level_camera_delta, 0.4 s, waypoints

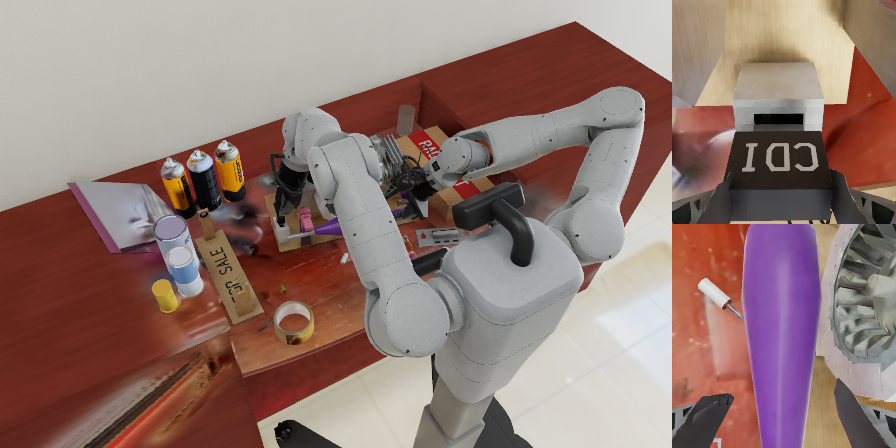R 127 1047 940, -62 78 8, -27 -30 92, 54. L -147 1063 956, -33 94 -10, 28 0 -96, 44. Camera 1178, 0 76 65, 100 0 0

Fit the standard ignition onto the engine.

R500500500500500500499 L500504500500499499456
